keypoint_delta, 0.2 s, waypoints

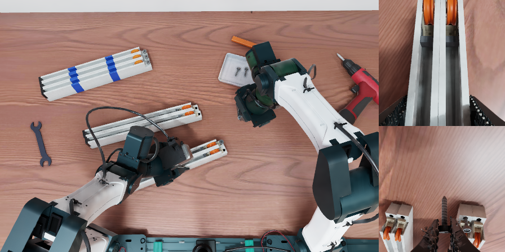R 114 803 319, -27 96 1, 43 13 -90, 11. L -54 858 208, 66 70 26, 36 0 -93, 42. Camera 900, -4 94 34, 100 4 0

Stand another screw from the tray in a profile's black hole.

R505487475460482478446478495 L500500500485500539516500461
